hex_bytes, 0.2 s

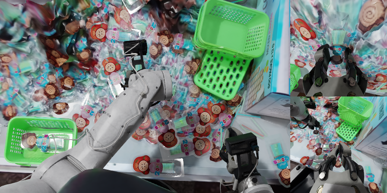R 226 936 107, -21 41 89, 97 0 23, 0. L -17 1076 294, -12 93 35, 99 8 14, 44. Camera 1129, 0 98 21, 100 0 0

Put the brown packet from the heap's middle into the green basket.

800800800800800800FFF7FF7F77FF8017FE810CEB
